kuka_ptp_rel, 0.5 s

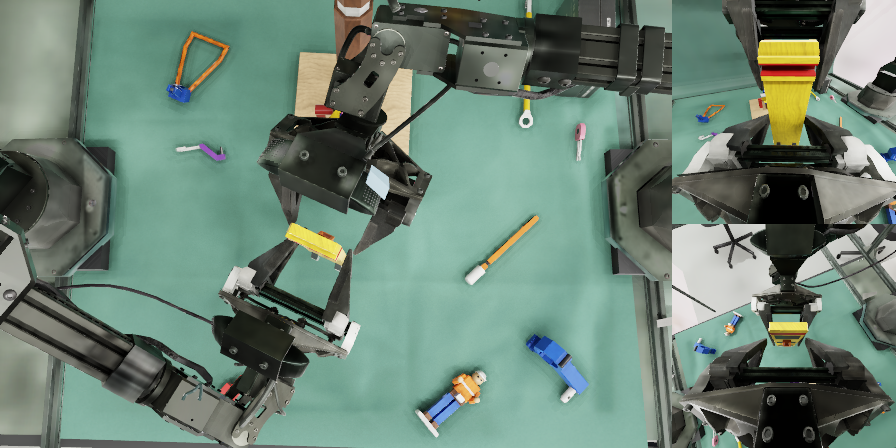R joints -8 18 -15 43 78 -79, -65 34 246, -62 27 -74, 42 91 -2, 69. L joints -38 27 9 76 95 -129, -78 41 190, 90 -41 -15, -41 -91 3, 52. Camera -154 8 795, 17 3 -98, 1 -100 -3

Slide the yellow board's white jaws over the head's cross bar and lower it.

R: PTP_REL {A1 1.02, A2 0.58, A3 0.88, A4 0.13, A5 -1.78, A6 -0.25}
R: GRIP(69.5)
L: GRIP(40.5)
